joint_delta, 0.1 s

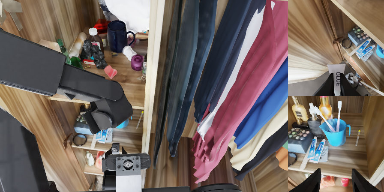R joints -3 -7 66 -108 44 -58 71, 308 55 203, 93 0 -37, -2 -100 -4, 39. L joints -39 -171 56 119 -81 48 87, 306 126 433, 42 57 -71, 70 -70 -14, 8. Camera -85 -9 977, 66 -6 -75, -5 -100 3

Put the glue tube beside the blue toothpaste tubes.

R485537554430489522469501 L500500500500500500500492
